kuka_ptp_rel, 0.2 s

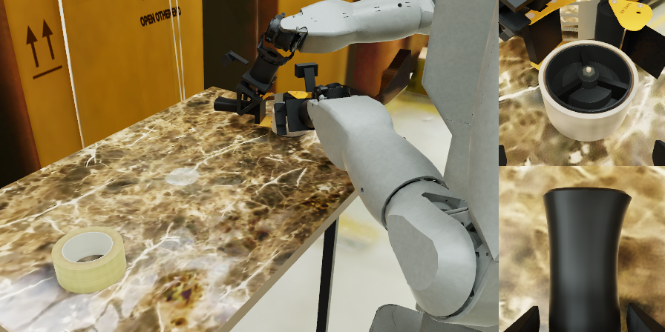R joints -23 -42 47 100 -89 -46 -49, 576 -181 58, 44 9 -89, 14 -99 -3, 53. L joints 0 29 -48 -115 20 32 -4, 401 -93 96, 55 -67 -50, -77 -64 0, 89. Camera 53 883 569, 37 -78 -50, -90 -43 -1

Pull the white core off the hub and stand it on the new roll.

R: PTP_REL {A1 -0.35, A2 0.56, A3 0.60, A4 -1.26, A5 -0.42, A6 1.17, A7 -0.62}
R: GRIP(12.2)
L: PTP_REL {A1 0.13, A2 0.07, A3 0.18, A4 -0.08, A5 0.20, A6 0.17, A7 0.20}
L: GRIP(90.0)
